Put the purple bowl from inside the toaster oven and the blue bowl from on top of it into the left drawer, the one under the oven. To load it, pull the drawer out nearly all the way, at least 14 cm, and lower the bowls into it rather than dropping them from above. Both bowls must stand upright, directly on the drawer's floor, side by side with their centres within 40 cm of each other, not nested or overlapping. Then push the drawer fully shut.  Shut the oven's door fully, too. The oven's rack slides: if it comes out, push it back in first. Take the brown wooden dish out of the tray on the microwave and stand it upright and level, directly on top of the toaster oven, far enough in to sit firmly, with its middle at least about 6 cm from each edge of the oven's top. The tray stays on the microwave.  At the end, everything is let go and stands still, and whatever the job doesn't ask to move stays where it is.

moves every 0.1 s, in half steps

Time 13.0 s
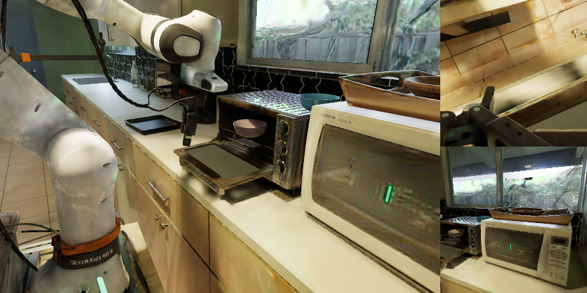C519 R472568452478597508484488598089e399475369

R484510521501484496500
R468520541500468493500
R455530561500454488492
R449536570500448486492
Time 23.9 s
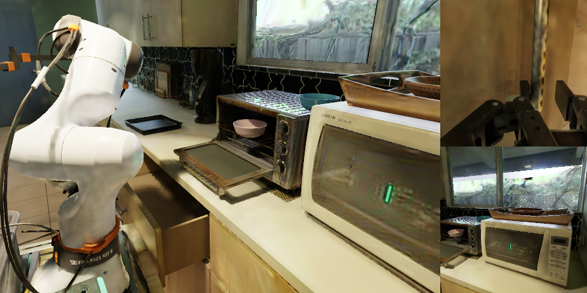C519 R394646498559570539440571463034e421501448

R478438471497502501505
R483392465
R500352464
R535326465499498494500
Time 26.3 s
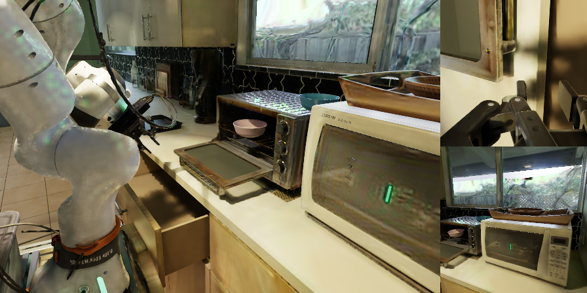C519 R442585487551580532432560459036e415471366

R577466470495496504500
R586464471494496506500
R571472472497496505500e515512452
R571472472496496507495e516512453
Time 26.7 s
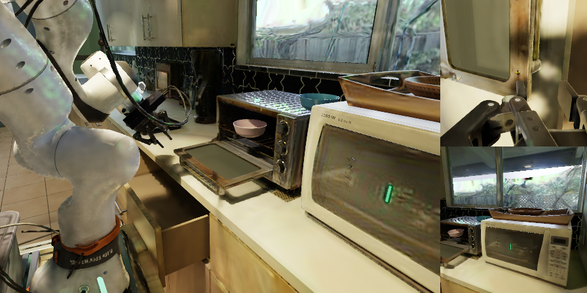C519 R454579485549581531431558458036e417472362

R572470473496496507495
R582466473496496507500
R567472475497498505500
R569468478497498505500
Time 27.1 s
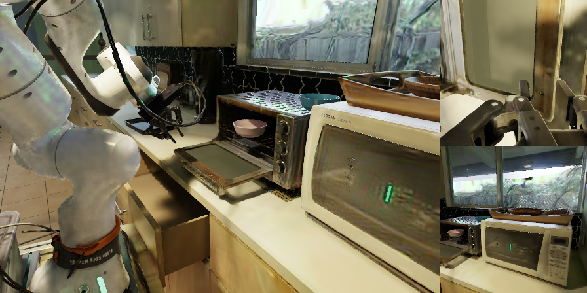C519 R464575483547583530429556457031e420473358

R574466479496498507500
R586460478494498506500
R574468479494498506500
R576468476492498504500
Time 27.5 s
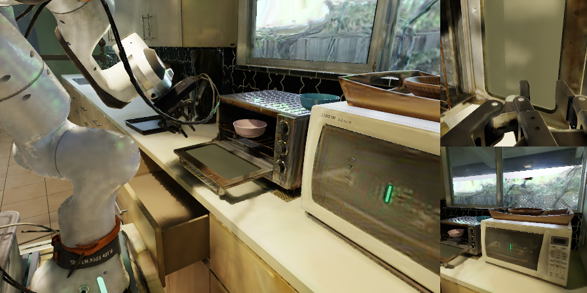C519 R474570483544585530428553456031e422473356

R579466475492498504500
R590462473492498504500
R573468476492498504500
R576468476492500504500
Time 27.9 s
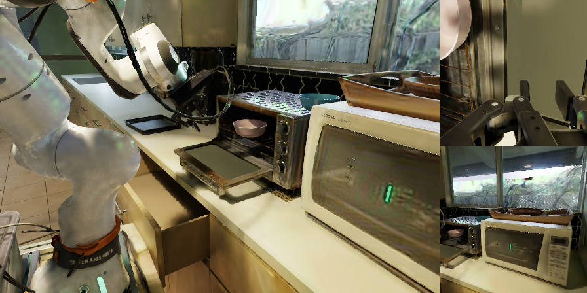C519 R486565481542586528427551455031e424474355

R578468477491500506500
R585468477491498506500
R573474481491498506500
R564480482491498506500
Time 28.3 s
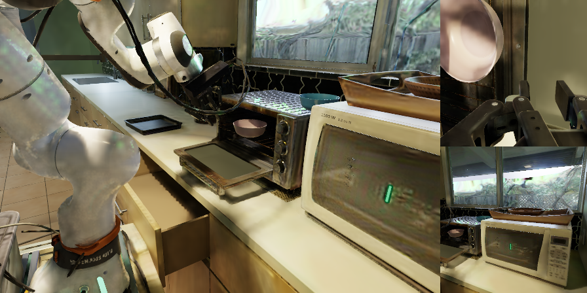C519 R496559479541587527426549455031e426474355

R554486487491498506500
R548488489493498507500
R543490490494498506500
R535492490494498506500
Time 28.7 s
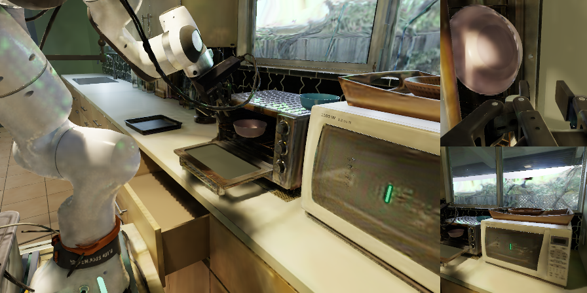C519 R503556478540588526425547454031e428473357

R530494491494498506500
R525496490494496506500
R523496491494496506500
R523498491495498504500
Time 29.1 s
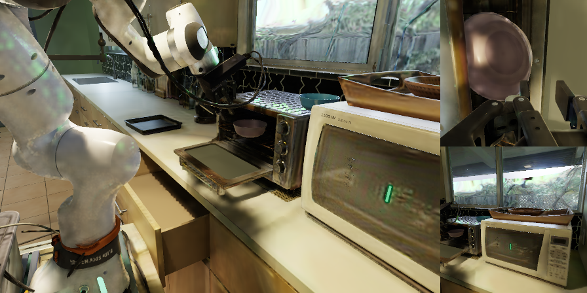C519 R506555478539589526424546454031e429473357

R521498490495498504500
R517500489495498504500
R512502489495498504500
R508504491495498504500
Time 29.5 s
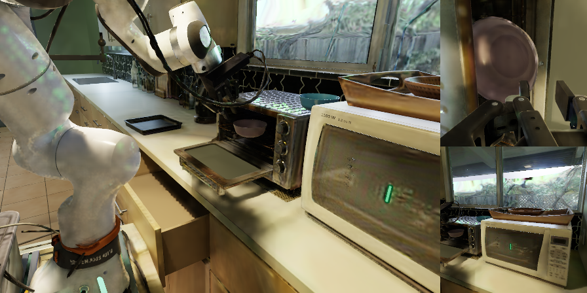C519 R508554478539589525424546454031e429473358

R505504492495496504500
R505504492495496504500
R504504491495498504500
R505504492
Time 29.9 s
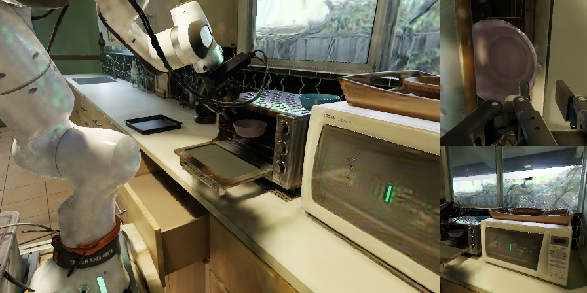C519 R509554477538589524424545453031e430473358

R503502495
hold
hold
hold
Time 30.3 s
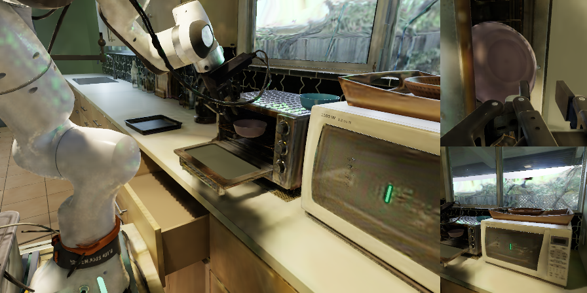C519 R509554477537590524424544452031e430472359

hold
R510524507
R521546512
R531568518
R537580524
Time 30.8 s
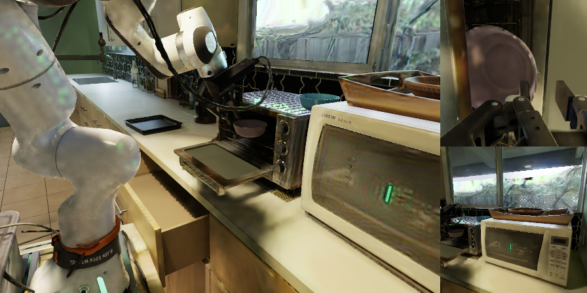C519 R511560477536591523423543452031e432472362

R527562520502498497469
R517538514502498497469
R509516508503498495472
R506500506503498495482
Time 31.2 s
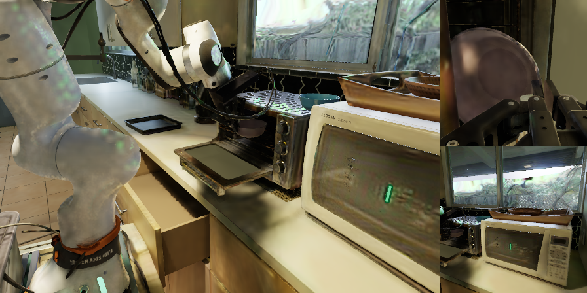C519 R514567479535591522423541452007e434470369

R507494504505498496491
R505494503503498495500
R506496502503498495500
hold
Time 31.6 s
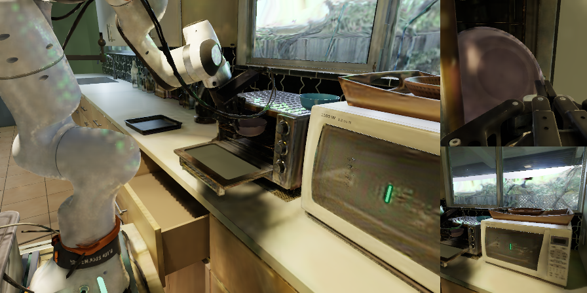C519 R514566480537590523424543451004e434470369

hold
R498504496
R498504496
R498504496
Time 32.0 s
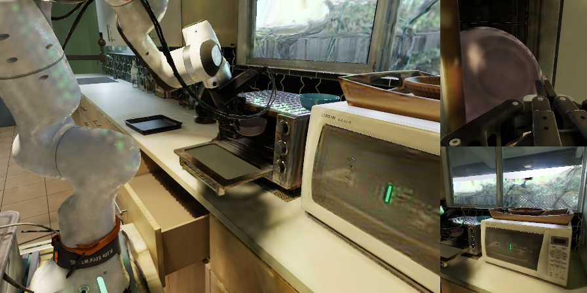C519 R515566480537590524425544451004e434470368

R488492490
R475482484
R454472472498502506497
R440468460495502508497
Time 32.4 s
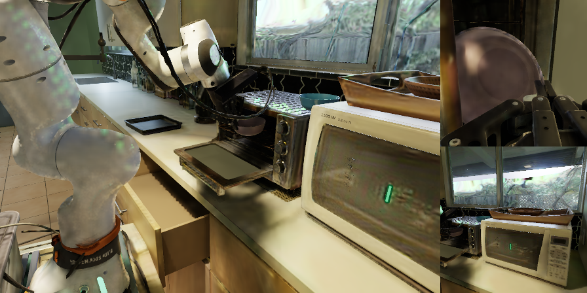C519 R512565479537590523424544451004e433471366

R434470454493502510497
R434474459495502511497
R438480464496502514497
R443484470496502514497
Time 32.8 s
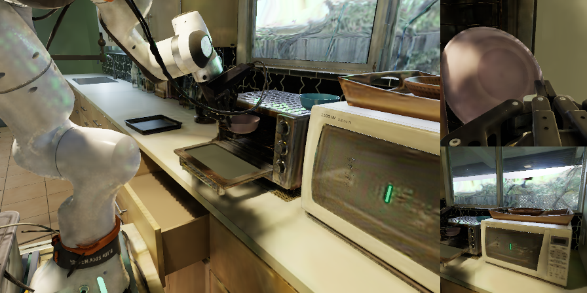C519 R506561473535591521423541451004e430473358

R449488476497500512497
R454490482495500511497
R455492485495498511497
R457492486495498511497
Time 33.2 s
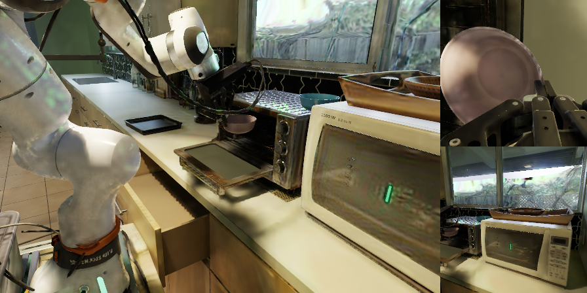C519 R503560471533592520422539451004e429474354

R458492487496498509497
R460492488496498509497
R463494490496498509497
R468494494499498509497
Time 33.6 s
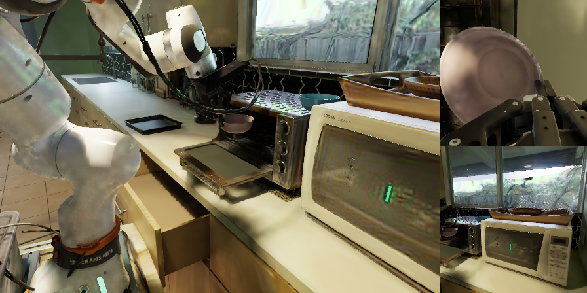C519 R501560470532593519422538451004e428475353

R472496496499498509497
R473496497497498508497
R475496498497498508497
R475496498497498508497
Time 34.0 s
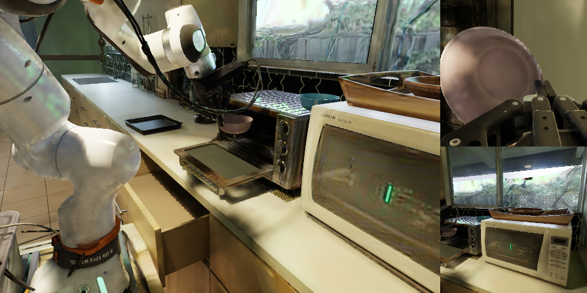C519 R500560469531593519421537451004e428475352

R479496498498498506497
R488494500
R497496498
hold
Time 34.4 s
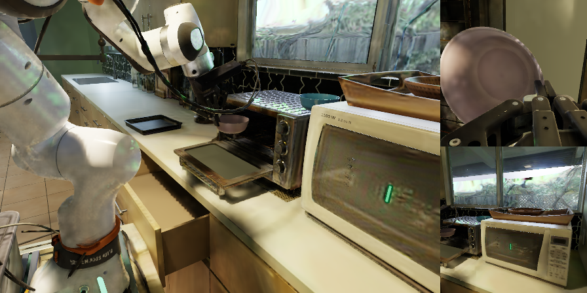C519 R497559469529594519421535450004e428475351

hold
R503500502
R503500502
R503500502
R503500502
R503500502
R503500502
R503502502
R503502502
hold
R477504513499516504497
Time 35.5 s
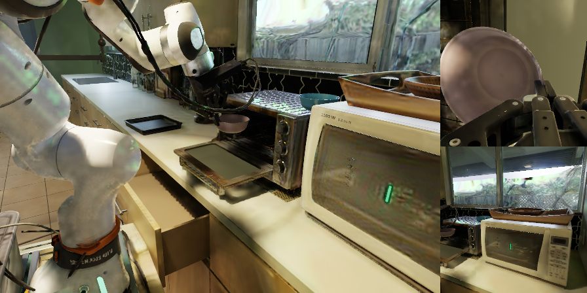C519 R497559469529594519420534450004e428475351

R450506525499532509497
R428506534498546511497
R418506542498554511497
R417508543498558511497
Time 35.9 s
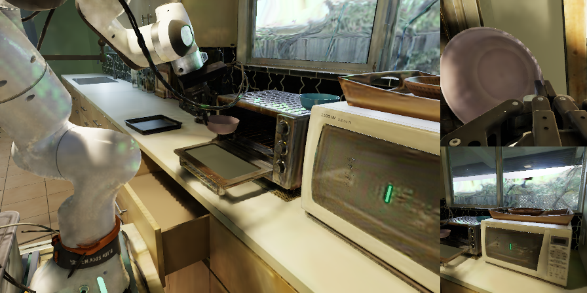C519 R487560473526596513411529466004e427474355

R419508543500560512497
R420508541500560512497
R420508541500560512497
R420506541498560511497
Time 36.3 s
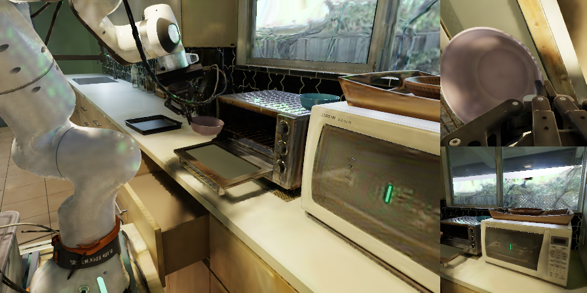C519 R473561479522597506403522492004e426471362

R420506541498560511497
R419508543498560511497
R421510544498562511497
R421512544498562511497
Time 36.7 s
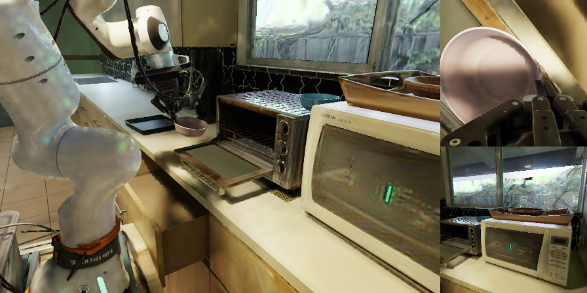C519 R460562486516599500403516519004e425470370

R423514545499562509497
R422518547501560510497
R422520547501560510497
R446516534498546506497
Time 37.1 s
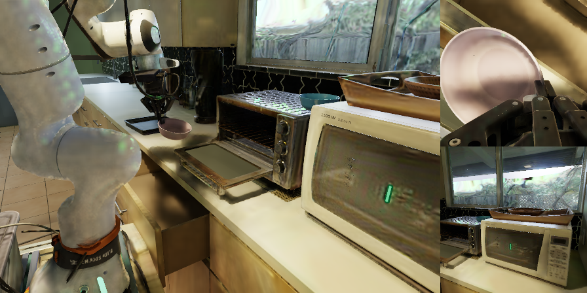C519 R447564492510600498410510544004e426469378

R449518534499546504497
R444522538501548506497
R453520531501542506497
R449526538502542504497
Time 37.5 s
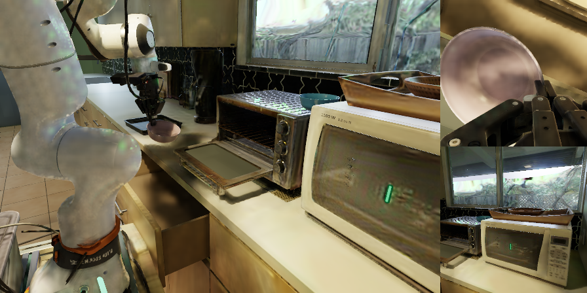C519 R438567497505600496420506560004e426469383

R447534544505544503497
R453534543505540503497
R451548545505540503497
R454560544506540502497
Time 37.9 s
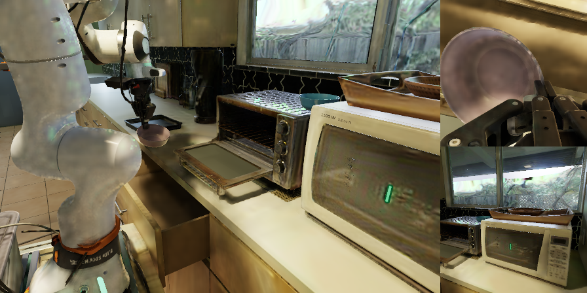C519 R430572502502600497431504573004e426469389

R453570546508540503497
R463584538506534502497
R472594527504526501497
R483602518504522501497
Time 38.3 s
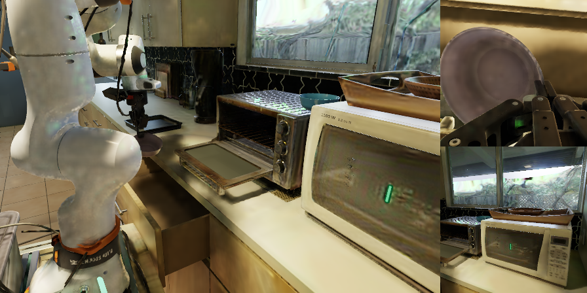C519 R424583507500600498441501581004e427470398

R493582510503516499497
R499582504504512498497
R504584501504510498497
R506594499503508495497
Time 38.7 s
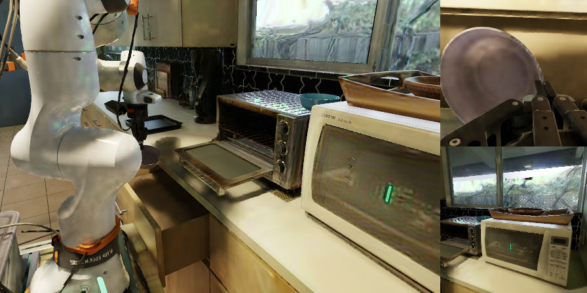C519 R422595509498600498444500583004e429472405

R509578497503506495497
R511582498504506493497
R513586499504504493497
R514596500504504493497
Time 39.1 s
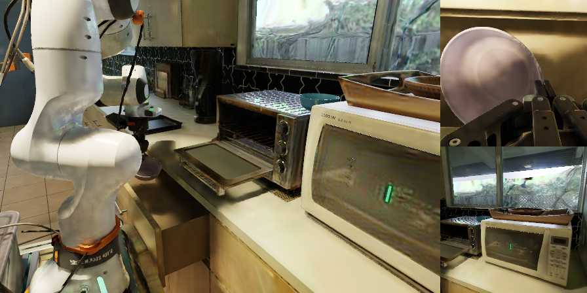C519 R422607509498600499445500583004e430474412

R516580498503504495497
R519584500503506495497
R522586503503506495497
R523594505503506495497
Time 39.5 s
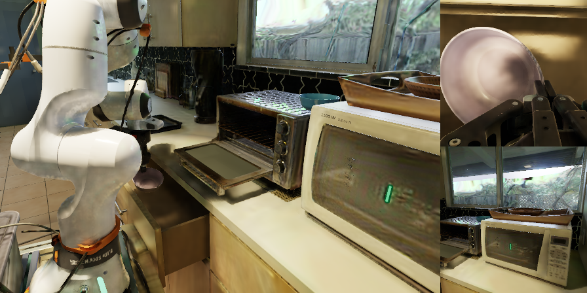C519 R423619509498600498445500584004e432478420

R519578503503504495497
R514582504503504495497
R509584504503504495497
R507588507505504496497e519544563
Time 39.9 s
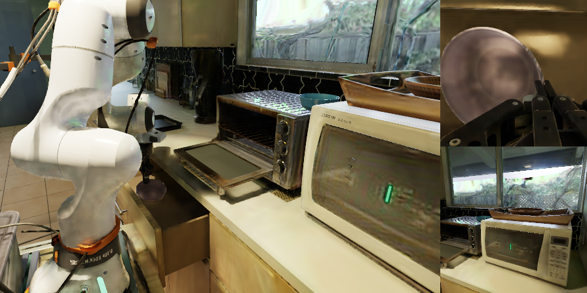C519 R425631509499600498445501584004e434483428

R504576508e517540554
R504570508
R507562507
R507554507
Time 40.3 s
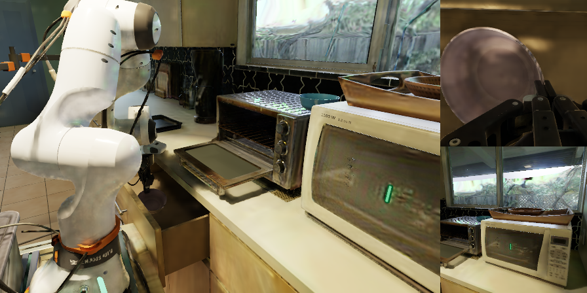C519 R425642509499600498445501584004e436488435

R506546506
R504538505
R503530507
R501524506
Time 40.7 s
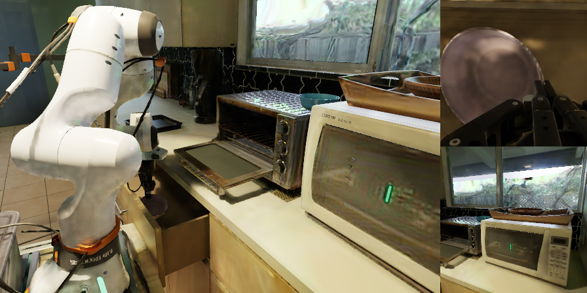C519 R425647509499600498446501584004e437492439

R502522504
R501522503
R501522503
R501518503
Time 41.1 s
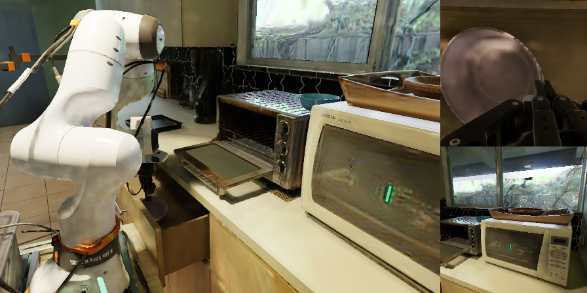C519 R425650509499600498446501584004e436494441

R501512503504502498527
R503506502504502498527
R503502502504502498525
R503502499504502498515
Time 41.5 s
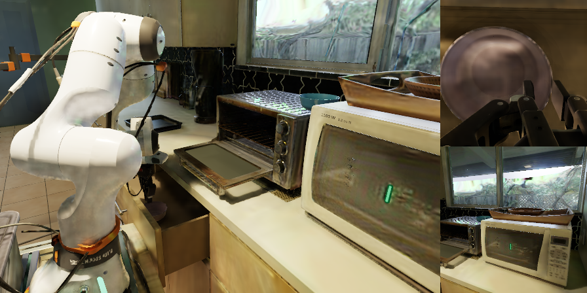C519 R425651509499600498446501584027e436494442

R503502499504502498506
hold
hold
R499500494
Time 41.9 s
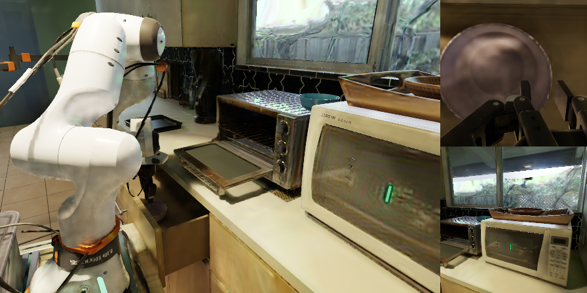C519 R425652510500600500446500584030e437495442

R499498494
R499498494
R499496497
R501496498
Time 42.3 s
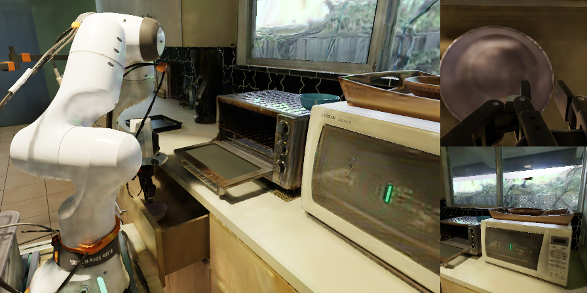C519 R425652510500600500446500584030e436495442

R501496498
R501496498
R501496498
R500496500
R500496500
R500496500
R500496500
R501496498
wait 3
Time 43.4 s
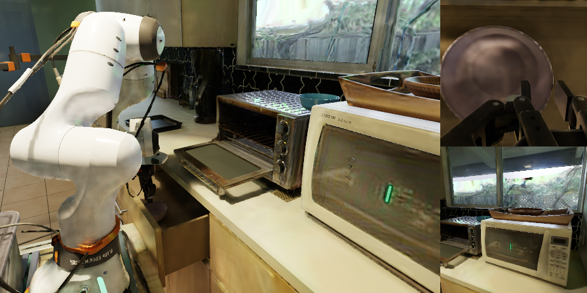C519 R425651509500600500446500584030e436494441

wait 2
R500452500
R500402500
R501358498
R500330493
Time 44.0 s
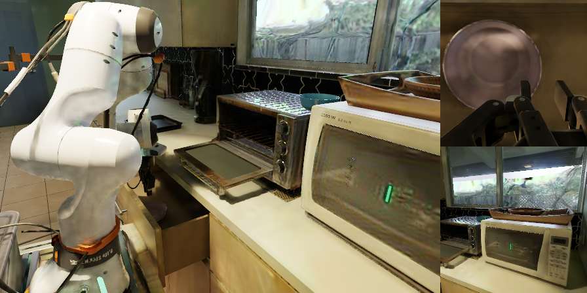C519 R425640512501600502447499585030e436488435

R503320485496494499500
R504322479494490501500
R504328476493476500500
R502334475491462499500
